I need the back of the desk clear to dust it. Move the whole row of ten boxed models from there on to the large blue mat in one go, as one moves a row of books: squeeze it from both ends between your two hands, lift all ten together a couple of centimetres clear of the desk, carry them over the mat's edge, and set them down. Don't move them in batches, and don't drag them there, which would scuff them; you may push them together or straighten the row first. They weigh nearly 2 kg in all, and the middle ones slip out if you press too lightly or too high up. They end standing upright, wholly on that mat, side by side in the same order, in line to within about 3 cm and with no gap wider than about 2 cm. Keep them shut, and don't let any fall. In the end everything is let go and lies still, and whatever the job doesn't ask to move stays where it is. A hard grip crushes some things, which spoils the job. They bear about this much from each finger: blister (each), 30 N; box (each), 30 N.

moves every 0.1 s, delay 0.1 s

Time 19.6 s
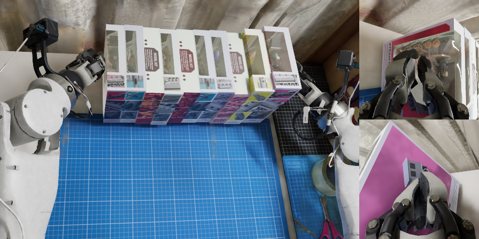C564 R604669364444516581566568532000e629658234 L501672357540543581570429502000e478652228

R478490464502496503500 L517488467502505497500
R477491464502496503500 L516489467502505497500
R478492464502496502500 L516490467503504497500
R478491461502496502500 L516489464503504497500
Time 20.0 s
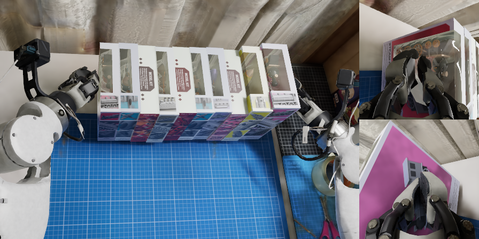C564 R602669352443516581566568532000e628659222 L499672345540543581570429503000e477653217

R479492464502496503500 L516489467503505498500
R479492464502496503500 L516489467502505498500
R480490462502496502500 L516489464502505497500
R480490469502496502500 L517489472502505497500
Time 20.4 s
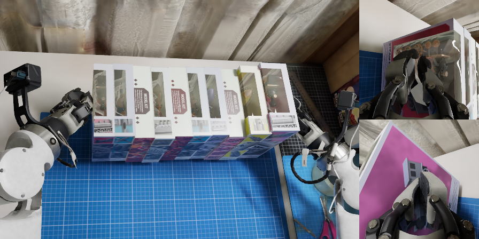C564 R600669339444516581566568532000e626659210 L496672332540543581570429503000e476652204

R481493472502496503500 L517492475503505497500
R481493471503496503500 L517492475503505497500
R481494478503496503500 L517493481502505497500
R482497484502496502500 L518495487503505498500
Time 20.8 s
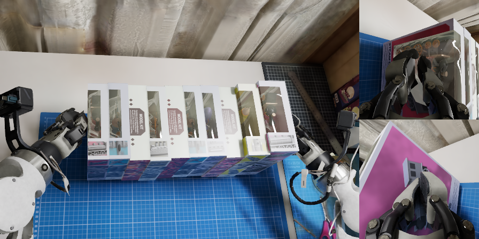C564 R598671330444516581565569532000e625657201 L495674323540544581570429503000e477651195

R483499487503496502500 L518497490503505498500
R482502490502496503500 L518502493503504497500
R483504494502496503500 L518502498503504497500
R483499496502496503500 L519499499502504497500
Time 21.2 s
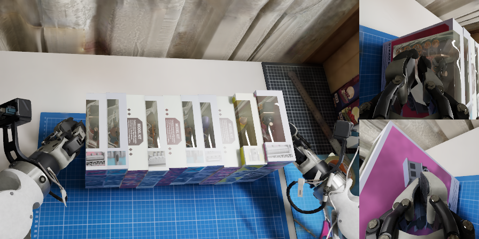C564 R598674327444516581566568532000e624656198 L495677321540542581570429502000e477650192

R483497496502496502500 L519498499502504497500
R483496497502496502500 L519497500502504497500
R483498497502496502500 L519499499501505498500
R484497497502496503500 L519498499501505498500
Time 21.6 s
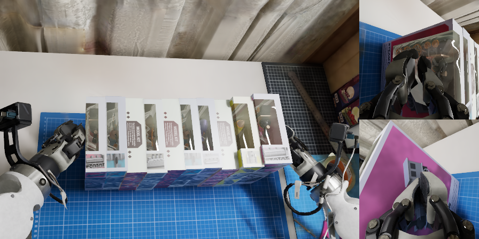C564 R598676327444516581566568532000e624656198 L495679320540543581570429503000e477650192

R485499496501496502500 L518498499501504498500
R485501495500496502500 L518500498501504498500
R485502494500496501500 L518500497500504498500
R485501494500496501500 L518500497500504498500
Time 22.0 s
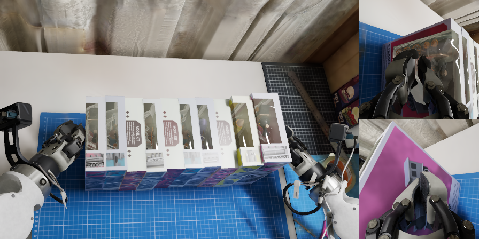C564 R598677327443515581565568533000e624656199 L495679321540542581571429502000e477650192

R485501495500496501500 L518500497500504498500
R485501495499496501500 L518500497500504498500
R485501494499496501500 L518499497500504497500
R485501494499496501500 L518499497500504497500
R485501494500496501500 L518499497500504498500
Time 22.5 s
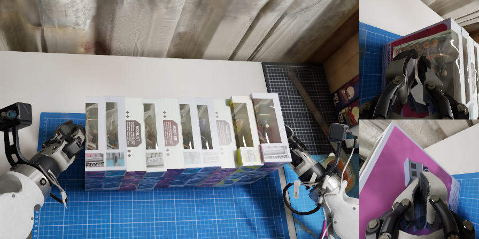C564 R598677327443516581565568532000e624656199 L495679321540542581571429502000e477650192

R485501494500496501500 L518499497500504498500
R485501495500496501500 L518499497500504497500
R491501496500497501500 L512500497500503498500
R496502497499498500500 L506501497500502499500
R501502498499499500500 L501501497
R506502500 L495502497499501500500
R511500501 L490500497
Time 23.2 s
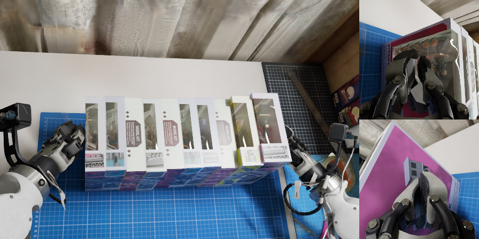C564 R598677327442516580565569533000e625656199 L494680320542542581570429501000e477650192

R515497502 L485498498
R513482504502502496500 L486484499501499505500
R510471504504504492500 L489472500501499509500
R507461503507505489500 L493461501502499514500
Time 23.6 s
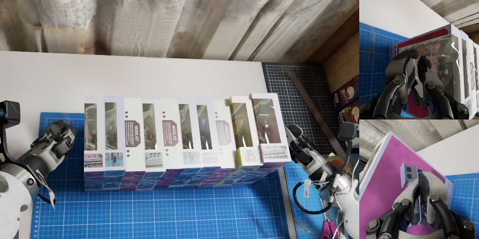C564 R603671328446518582569564532000e627655198 L489674320538544581574433502000e474649192

R506460502507507487500 L493459501503499517500
R505457502507507486540 L496457501504500517540
R503457501507506487540 L497458500503500517540
R502459501507506488540 L499458500503499516540
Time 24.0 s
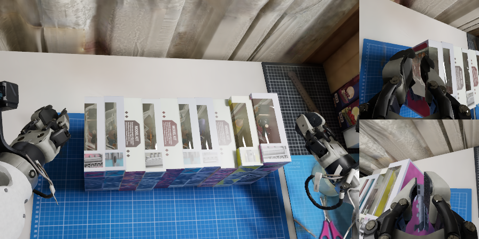C564 R606656329458520588584546529028e625655196 L485659321525549584588452502028e469647192

R501461501507506488540 L500459501504499515540
R500467500506505490540 L502467501503500513540
R499473500505504491540 L502473500502500511540
R499485500502502495540 L502485500501501506540
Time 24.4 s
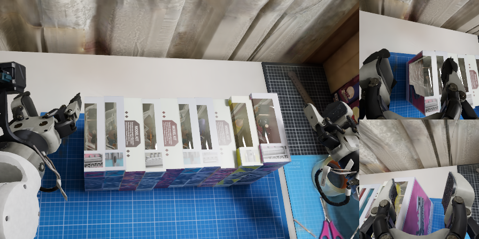C564 R607643329469520593592530524083e625655195 L485646321514549586595469502083e463646195

R498493500501500499537 L502494500501501502537
R499498500500500500523 L501500500500500500523
R499499501500500500509 L501500500500500500509
hold
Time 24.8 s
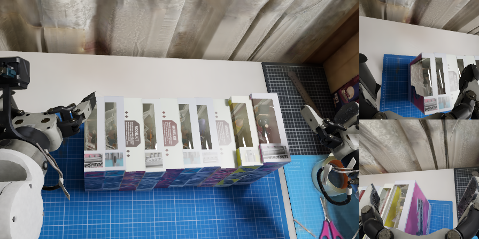C564 R607642329469520593592529524120e624655196 L485644321514548587596471501119e462645197

hold
hold
hold
hold
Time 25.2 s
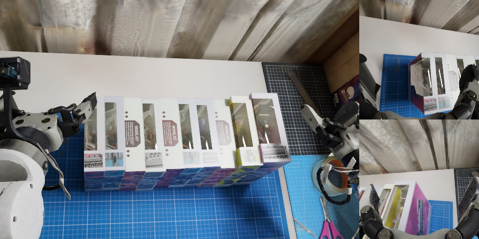C564 R607642329469520593592529524120e624655196 L485644321514548587596471501119e462645197

hold
hold
hold
hold
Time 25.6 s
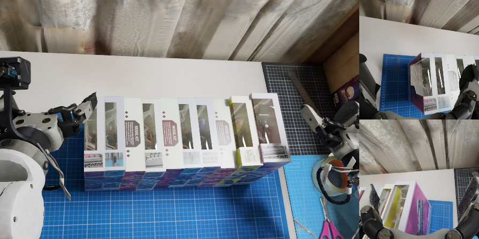C564 R607642329469520593592529524120e624655196 L485644321514548587596471501119e462645197

hold
hold
hold
hold
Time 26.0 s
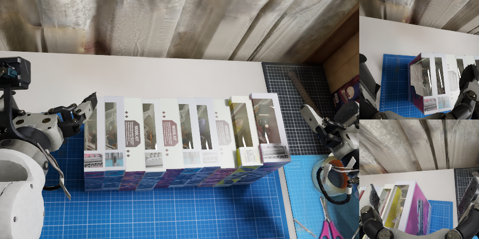C564 R607642329469520593592529524120e624655196 L485644321514548587596471501119e462645197

done
